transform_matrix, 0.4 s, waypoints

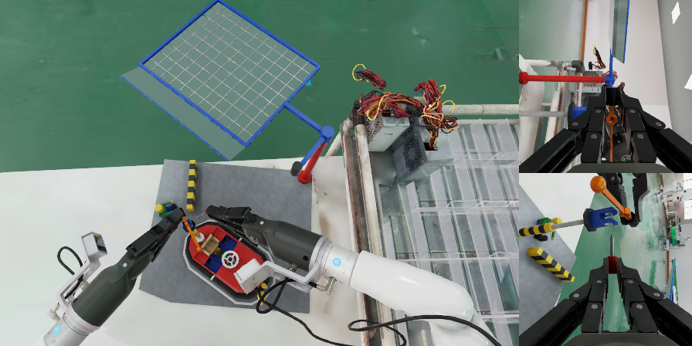R 594 100 267, 38 84 -37, 37 23 90, 9. L 582 169 280, 79 -61 1, 1 3 100, 12. Camera 447 23 918, 34 -3 -94, 3 -100 4
right matrix: -0.844 0.375 0.383 0.594 0.485 0.229 0.844 0.100 0.229 0.898 -0.375 0.267; gripper: 0.009
left matrix: 0.609 0.012 0.793 0.582 0.793 0.026 -0.609 0.169 -0.028 1.000 0.006 0.280; gripper: 0.012

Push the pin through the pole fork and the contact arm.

right matrix: -0.846 0.374 0.381 0.592 0.485 0.239 0.841 0.103 0.223 0.896 -0.383 0.264; gripper: 0.000
left matrix: 0.608 0.013 0.794 0.586 0.793 0.025 -0.608 0.172 -0.028 1.000 0.005 0.276; gripper: 0.000
